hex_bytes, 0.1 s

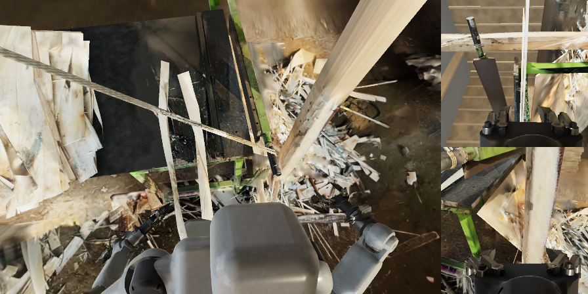R 464 1094 283, -33 58 75, 91 -1 41, 89. L -263 1235 225, 71 0 70, 1 100 -1, 49. Camera 2064, 0 91 41, 100 1 0

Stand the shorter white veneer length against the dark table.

8008008008008008000008057FF824800800800774
